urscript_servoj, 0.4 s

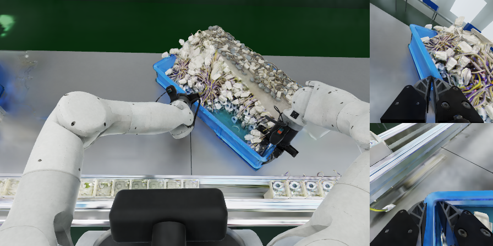R joints -166 44 120 -66 47 -50 72, 357 -306 72, -42 39 -82, 73 68 -6, 14. L joints 4 -86 39 -67 -158 -34 30, 625 -31 77, 83 -10 -54, 19 -87 46, 0. Camera -5 -6 850, 55 -3 -84, -1 -100 3
servoj([-2.8885, 0.7745, 2.0985, -1.1481, 0.8200, -0.8674, 1.2505]) # right
rq_move(209) # right
servoj([0.0678, -1.5045, 0.6784, -1.1719, -2.7559, -0.5972, 0.5170]) # left
rq_move(255) # left

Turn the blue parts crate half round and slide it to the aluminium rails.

servoj([-2.8637, 0.7711, 2.1096, -1.2396, 0.7891, -0.7908, 1.1937]) # right
rq_move(212) # right
servoj([0.0738, -1.5128, 0.6401, -1.1292, -2.7053, -0.5357, 0.5383]) # left
